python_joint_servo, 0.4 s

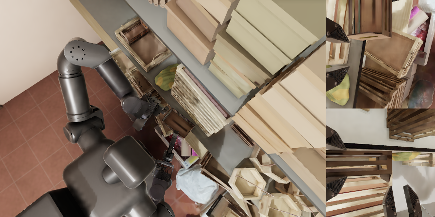R joints 21 -35 46 -123 85 23 -12, 327 5 423, 86 51 3, -3 -1 100, 48. L joints 28 144 29 -152 -4 24 -49, 356 161 502, 43 8 -90, -18 98 0, 44. Camera 156 -89 1531, 18 22 -96, 78 -63 0
right.servo_j([0.374, -0.606, 0.808, -2.144, 1.483, 0.402, -0.206])
right.gripper.move(0.048)
left.servo_j([0.486, 2.520, 0.508, -2.648, -0.069, 0.414, -0.859])
left.gripper.move(0.044)

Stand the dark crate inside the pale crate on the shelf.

right.gripper.move(0.004)
left.servo_j([0.619, 2.630, 0.663, -2.619, 0.010, 0.539, -0.880])
left.gripper.move(0.036)
